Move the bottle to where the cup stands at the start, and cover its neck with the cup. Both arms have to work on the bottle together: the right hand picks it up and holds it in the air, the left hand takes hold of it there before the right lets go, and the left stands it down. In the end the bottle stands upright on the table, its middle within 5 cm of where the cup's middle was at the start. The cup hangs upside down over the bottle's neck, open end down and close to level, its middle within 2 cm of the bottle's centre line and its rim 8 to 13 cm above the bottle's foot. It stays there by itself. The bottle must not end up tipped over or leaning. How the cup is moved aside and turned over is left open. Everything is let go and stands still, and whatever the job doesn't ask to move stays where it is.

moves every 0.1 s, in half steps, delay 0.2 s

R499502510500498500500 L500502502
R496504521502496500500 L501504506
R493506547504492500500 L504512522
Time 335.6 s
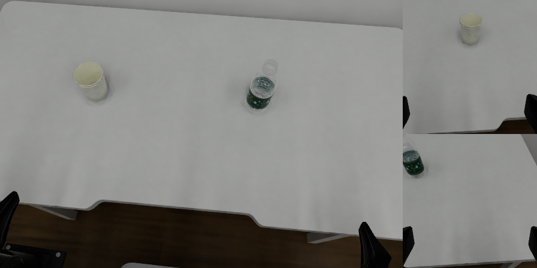C567 R573619261512558580599502484096 L419615277512555582599500486097

R488506572506488499500 L510520537
R484506586508486499500 L515526557
R480506593510484499500 L516530569502502500500
R481504583510484497500 L515526565
R479504581512484499500 L518528566
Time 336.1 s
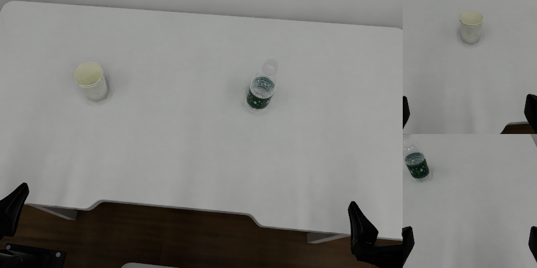C567 R571622271507558581599502490096 L420620283511557582599501486097

R475504583512484499500 L518530572504502500500
R475504577510486499500 L516528569
R473502580510486499500 L516530571506502497500
R469504582510486499500 L517532575506502497500
R470504576510488499500 L516528569
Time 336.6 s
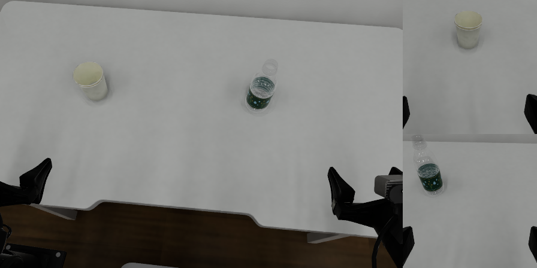C567 R567624286499555584600502500096 L423626294512558581599502484097

R468504576512488499500 L516528571
R464504577512488499500 L515530575
R466502572512488499500 L514528569
R460498575512488499500 L514528571506500499500
R457494581514488498500 L515530575
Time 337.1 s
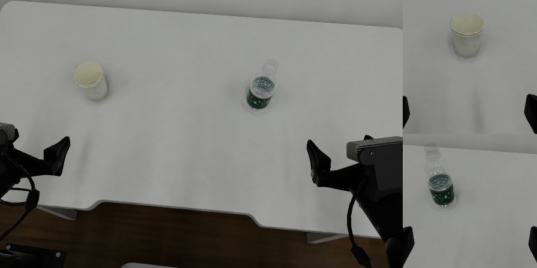C567 R561627300491552585600502509096 L426634308513558581599501483097

R462494575512490499500 L514528571
R461494577514490498500 L515524575508500497500
R458496573512490499500 L515524575508500497500
R458494569512490501500 L514520573508500497500
R471492550510494501500 L510508551506500497500
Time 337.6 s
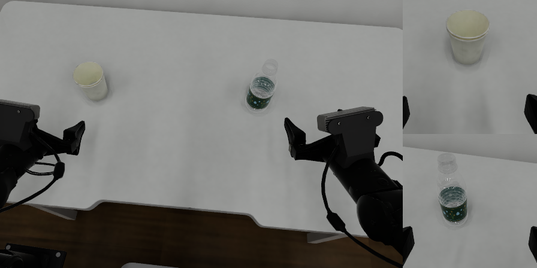C567 R553630314485550585599501517096 L428644321512559580599502483097

R477492541510494501500 L507506543
R476492537508494501500 L507508540
R476492537508494501500 L507510540
R478492533508494499500 L504506536
R481492528508496499500 L503504530
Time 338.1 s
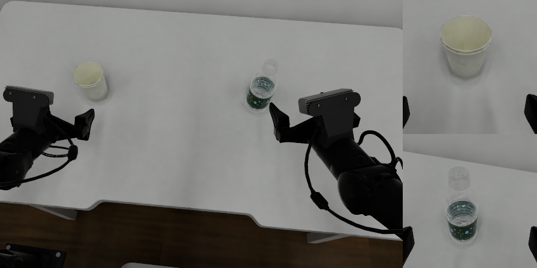C567 R547631324480547586597500522096 L430649331513559580598502483097

R485492524508496499500 L503500526
R486492522506496501500 L503500524
R486492522506498501500 L503500524
R486490522506498501500 L503502524
R488490521506498499500 L503500522
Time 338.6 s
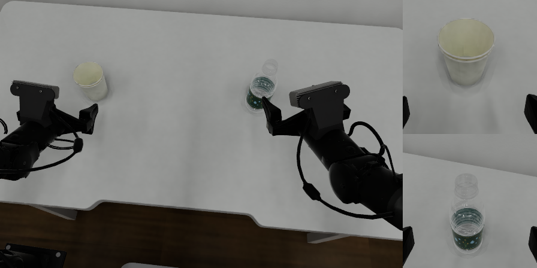C567 R544632328478546586597500525096 L431651335513559580598502483097

R492490517506498499500 L502498518
R495490513506498499500 L501496512
R497490510506500501500 L501494510
R497490508 L501494510
R497490508 L501494508
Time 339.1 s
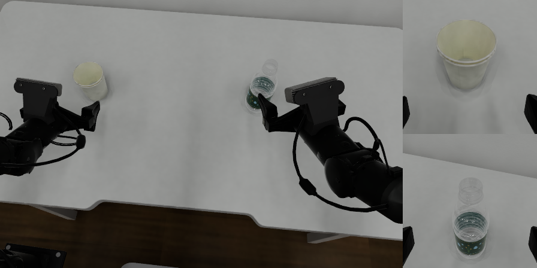C567 R542632329477546586597500526096 L431652337513558580598502483097

R497492508 L501494508
R499492506 L501494508
R500494504 L500496504
R500496502
hold
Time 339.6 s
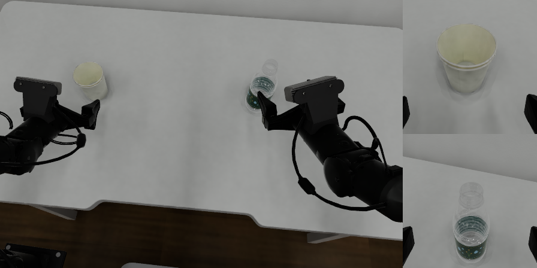C567 R542631330477544587597500526096 L431651338513557581599501483097

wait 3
R497504510506500501495 L502506514500500502495
R494506521512500503495 L503510528500500500495
R488512538521498504491 L508520551502500500495
R485516548525498505491 L512526567
R483516558519498506491 L512532571
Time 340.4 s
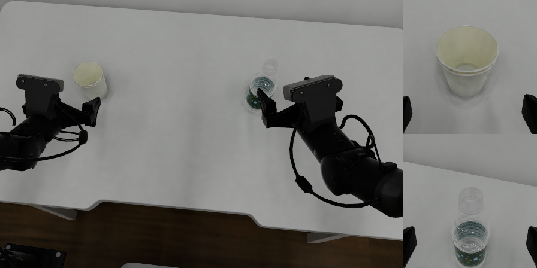C567 R541632333477540589597500525091 L432653341513557581599501483092

R481514563510498503491 L512534569
R481512561504500502491 L511536559
R484516556502500502491 L510534555
R489514542500500502491 L507526540
R493512529500500502491 L505518530
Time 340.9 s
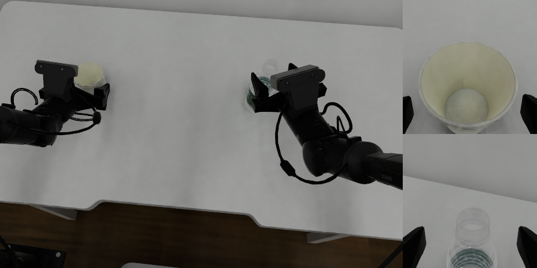C567 R538635344475531592596499526076 L434659354513557581599501483090

R496506515498500500491 L504508516500500502495
R499504506498500500491 L503502508500500502495
R500502502498500500491 L502500502500500502491
R502506498498500500491 L500500500500500500491
R502506498498500500491 L500500500498500500491
